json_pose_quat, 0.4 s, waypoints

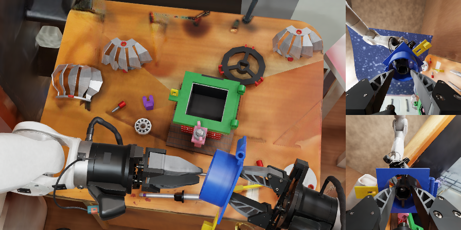R 292 -78 181, 37 93 7, 69 -33 64, 34. L 306 -16 188, -11 -99 -10, -6 11 -99, 41. Camera 95 19 924, 39 -1 -92, -2 -100 0
{"right": {"position": [0.292, -0.078, 0.181], "rotation": [0.179, -0.399, -0.551, -0.710], "gripper": 0.034}, "left": {"position": [0.306, -0.016, 0.188], "rotation": [0.060, -0.015, -0.741, 0.669], "gripper": 0.041}}

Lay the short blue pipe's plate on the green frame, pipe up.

{"right": {"gripper": 0.000}, "left": {"position": [0.301, -0.047, 0.183], "rotation": [0.066, -0.015, -0.738, 0.671], "gripper": 0.042}}
